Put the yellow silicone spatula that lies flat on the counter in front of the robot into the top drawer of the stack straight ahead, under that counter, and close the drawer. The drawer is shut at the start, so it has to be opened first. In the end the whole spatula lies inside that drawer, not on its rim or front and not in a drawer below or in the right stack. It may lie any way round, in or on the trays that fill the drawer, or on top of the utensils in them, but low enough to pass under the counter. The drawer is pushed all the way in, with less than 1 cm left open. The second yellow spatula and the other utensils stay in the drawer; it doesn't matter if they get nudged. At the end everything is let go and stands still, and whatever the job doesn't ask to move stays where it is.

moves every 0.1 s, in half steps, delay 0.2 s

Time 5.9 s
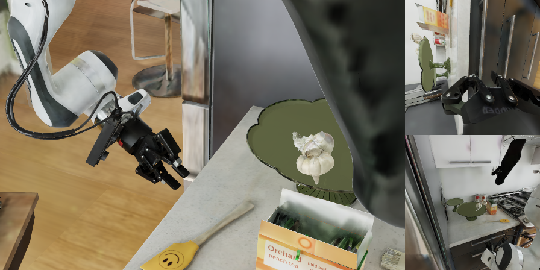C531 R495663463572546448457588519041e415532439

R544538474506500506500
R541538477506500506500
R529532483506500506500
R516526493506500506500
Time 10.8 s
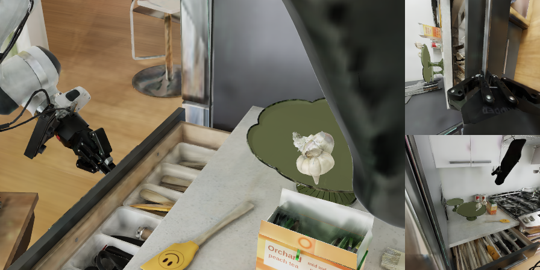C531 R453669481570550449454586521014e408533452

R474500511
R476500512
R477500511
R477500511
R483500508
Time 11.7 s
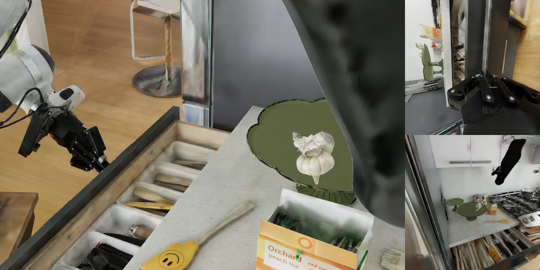C531 R450669483570550449454586521014e407533453

R506500497
R506500497
R506500497499500499526
R506500497499500499526
R506500497499500499525
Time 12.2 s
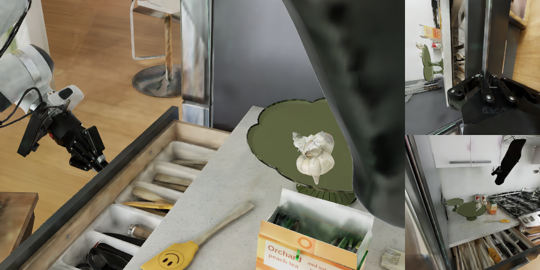C531 R449669483570550449454586521014e407534453

R507498493499500499515
R507494490499500499506
R507492490
R507494490
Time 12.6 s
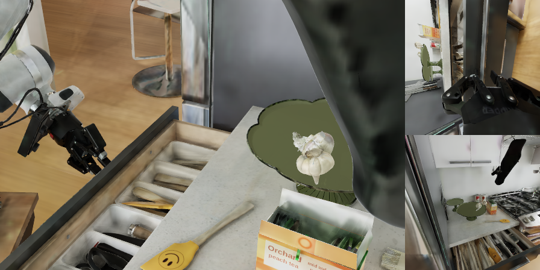C531 R449670484570550449454586521040e408534454

R506494492
R506496494
R504496496
R503496497
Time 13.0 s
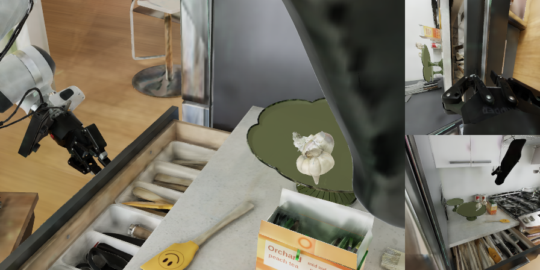C531 R449670483570549449454586521040e408534454

R503496497
R487484510
R471474519
R467442526508502511500
R466412528518504521500
R483388522526506533500
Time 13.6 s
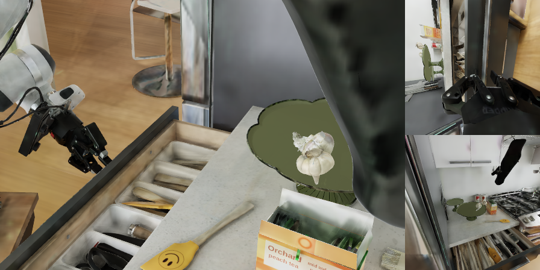C531 R448668484570550449454586522040e405531451

R503376511535506539500
R524376485536506540500
R534382464538506539500
R540406441533504532500
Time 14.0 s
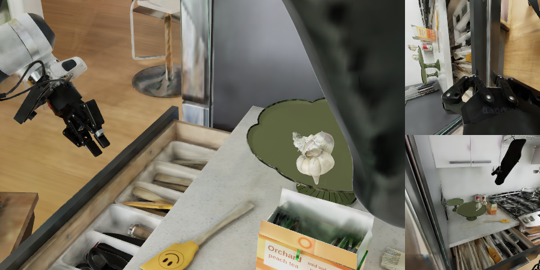C531 R448654489556569454441572537040e392521440

R542428431529502527500
R542448426525502523500
R526470447520500517500
R528482448517500514500
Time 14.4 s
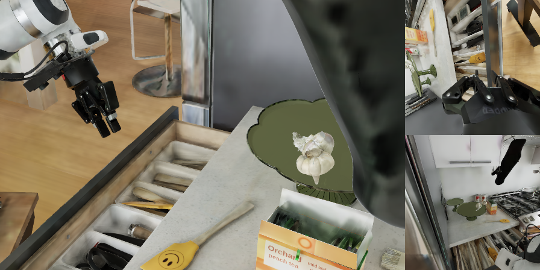C531 R455642481543582462434557548040e375513428

R530490448515498513500
R538492438517500514500
R533494448514500512500
R538494447514500512500
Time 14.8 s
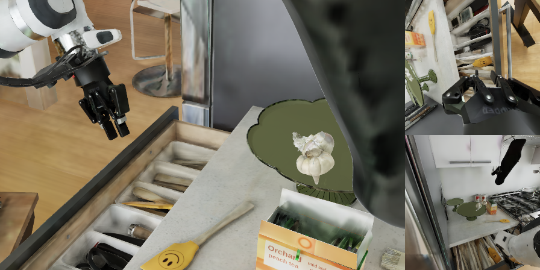C531 R461639470536588468430548553040e368512423

R539494445514498512500
R543492438515498513500
R536494451514498512500
R539494448514500512500
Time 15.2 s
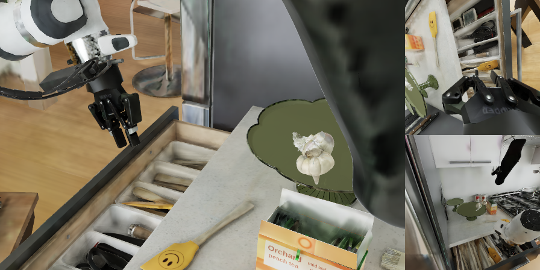C531 R467638461531591471429542556040e368512421

R540494447514500512500
R548492440517500512500
R543492453514500509500
R547490451514500509500
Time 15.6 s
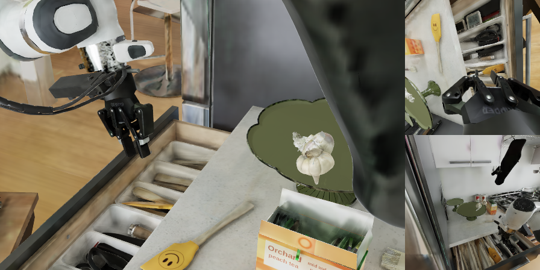C531 R473637449524594477427534560040e369512419

R553492451513500510500
R560492444515500513500
R554496456513500510500
R557500450513500513500
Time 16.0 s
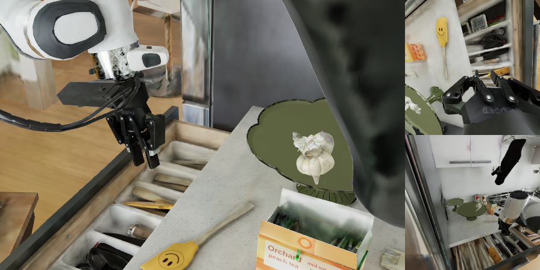C531 R479635440520596482427527562040e370511417

R559502449511500514500
R565502440512500516500
R556502451510500516500
R557502447510500516500
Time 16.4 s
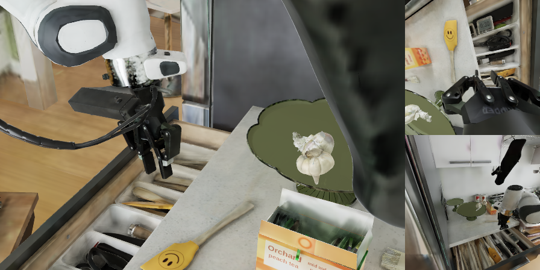C531 R485634430516598487426521564040e374512415

R559502446511500517500
R563502442512502516500
R557504450511500514500
R554506456510500513500
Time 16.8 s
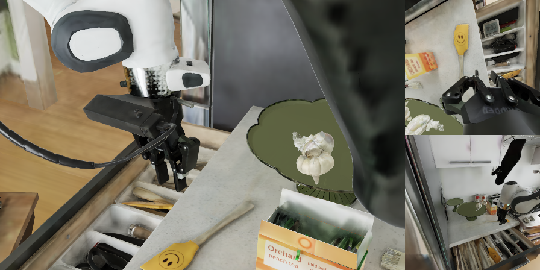C531 R492632420511599492426513566040e380512414

R549506464508500514500
R546506470508500514500
R541506474508500511500
R538506479507500510500
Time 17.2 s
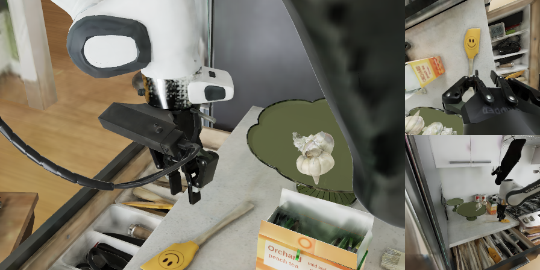C531 R497632413506600495426508567040e386513414

R533508485506498509500
R528506489506498509500
R527506490507498507500
R524506490507500507500
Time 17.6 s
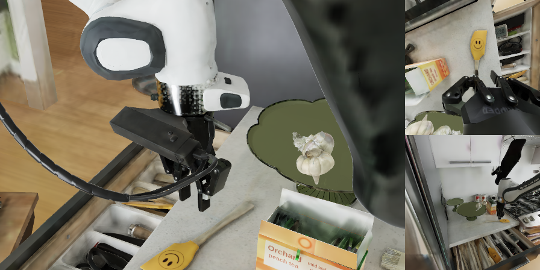C531 R500632409504600496426505568040e390514413

R526506489507500507500
R523508492506500506500
R520508497506498506500
R517510503506498506500
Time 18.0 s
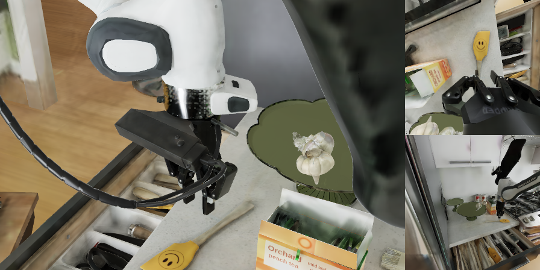C531 R502631407503600498427503568040e391515413

R514508506504498504500
R514508506504498504500
R513508504504498504500
R513508504
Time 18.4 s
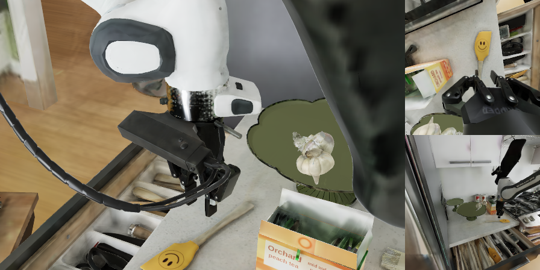C531 R502631406502600499427502568040e393515413

R510506502
R506504500
hold
hold
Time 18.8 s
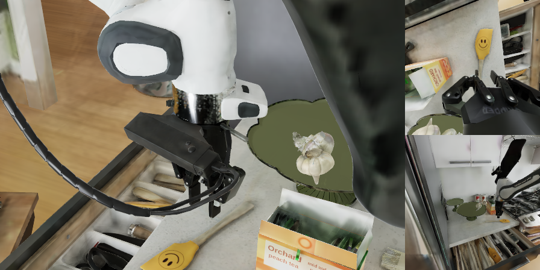C531 R504632407500600500426500567040e395516413

R496496501
R496496501
R496498501
R496498501
R496498501
R496498501
R496498501
R496498501
R496498501
R496498501
R496498501
R496500501
R496500501
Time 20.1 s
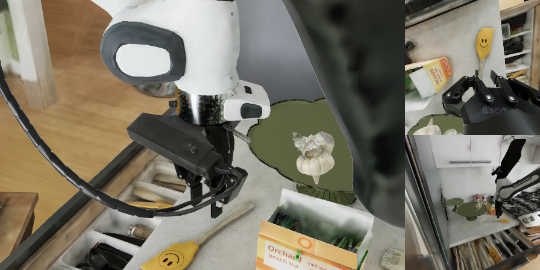C531 R504632407500600500426500567040e395516413

R496502501
hold
hold
hold
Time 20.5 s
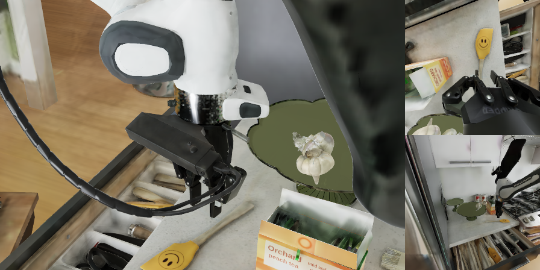C531 R504632407500600500426500567040e395516413

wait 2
R501524499500502500500
R501544499500504500500
R504552499
R510558499
R516556499499506499500
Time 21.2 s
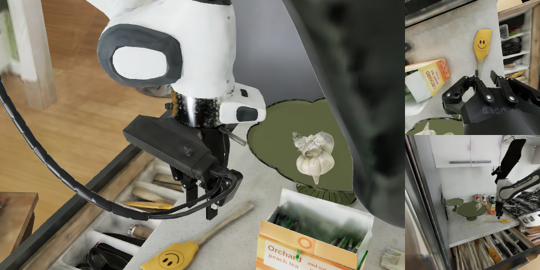C531 R502635407499600501426499567040e396516413

R517550497497506497500
R518544499499506496500
R518532499499504496500
R517530500
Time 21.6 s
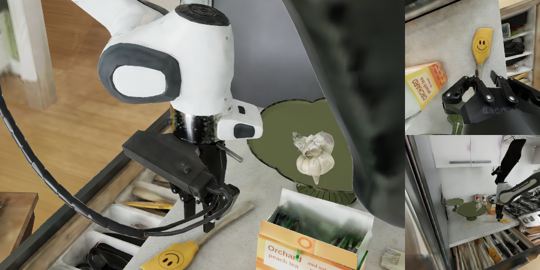C531 R501641407499600500427499568040e398517413

R517528500
R517530500
R517530500
R517528500
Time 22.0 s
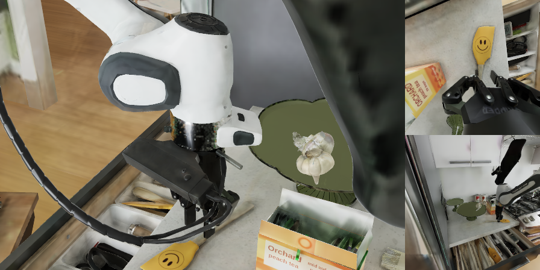C531 R501643407499600500427499568040e399518413

R518526499
R518520499
R518518499
R517514500
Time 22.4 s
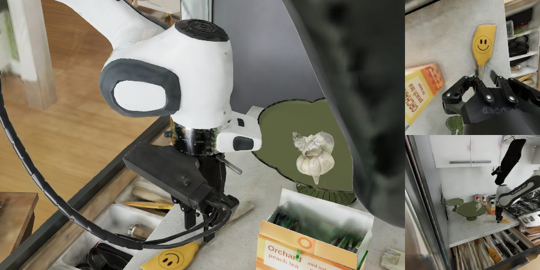C531 R501645407499600500427499568040e400518413

R517514500
R517514500
R517514500
R514512500
R510510499
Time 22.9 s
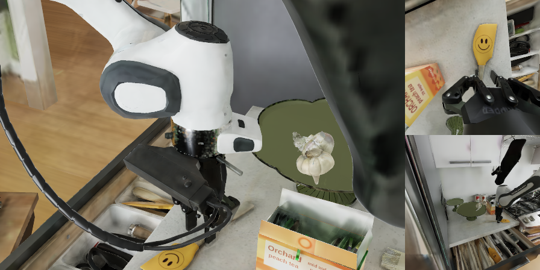C531 R502646407500600500427500569040e401518413

R508504500
R506502500
R506502500
R504502499
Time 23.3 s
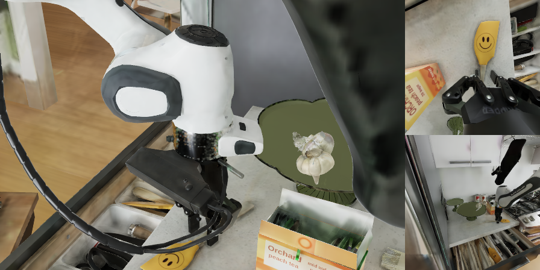C531 R503647407500600500428500569040e402519413

R504502499
hold
hold
hold
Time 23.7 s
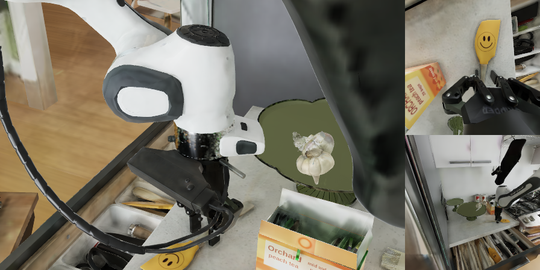C531 R504647407501600500428501569040e402519413

R497502500501500501460
R497502500501500501460
R496504499500500503463
R493504498499500501474
